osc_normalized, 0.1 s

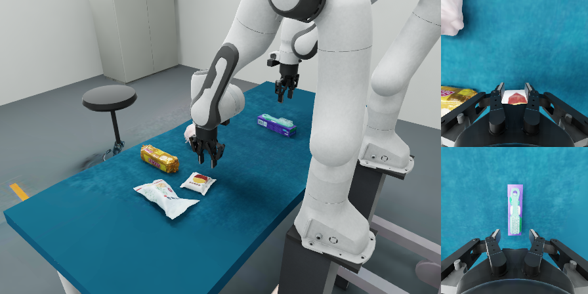R 377 -218 166, 1 0 -100, -13 -99 0, 60. L 432 241 62, 0 -1 -100, -100 -10 0, 43. Camera -198 980 712, 52 -68 -52, -79 -61 0

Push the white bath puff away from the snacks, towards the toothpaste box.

[0.000, 0.000, 0.000, 0.000, 0.000, 0.000, -0.41, 0.077, -0.060, 0.100, 0.002, -0.004, -0.014, -0.40]
